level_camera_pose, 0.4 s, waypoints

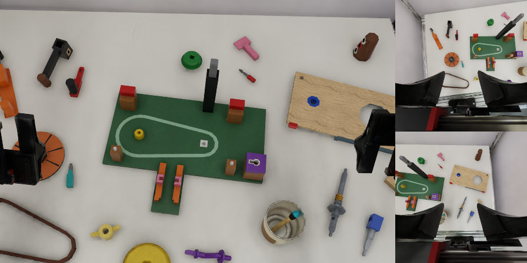R 330 574 273, 1 55 83, 100 0 -1, 91. L -257 561 252, 8 57 82, 99 0 -10, 91. Camera 863, 4 90 44, 100 -4 0
R582643318501555583600500499091 L436640313508557582599500490091

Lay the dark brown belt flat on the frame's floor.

R582640314499556583600500501091
